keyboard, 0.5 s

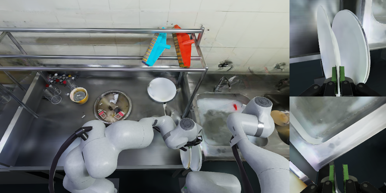R 582 942 393, 15 99 0, 87 -13 -48, 15. L 297 1041 335, 26 96 1, 96 -26 1, 6. Camera 1250, 0 82 57, 100 0 0

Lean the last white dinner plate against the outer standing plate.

R> x1 L> d17 f13 s3 l1 x6
